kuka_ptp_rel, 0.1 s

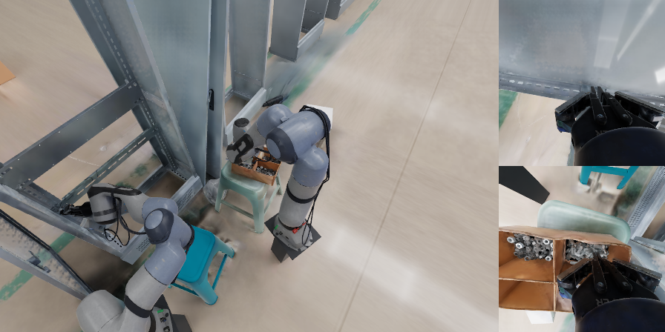R joints 31 0 -31 -154 1 155 48, 419 -382 67, 2 2 -100, 74 67 3, 4. L joints 106 -81 -107 -123 45 163 -57, 645 507 123, 50 86 -12, -5 16 99, 13. Camera -227 20 1208, 44 -31 -84, -58 -82 0

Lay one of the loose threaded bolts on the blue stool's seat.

R: GRIP(0.0)
L: GRIP(0.0)
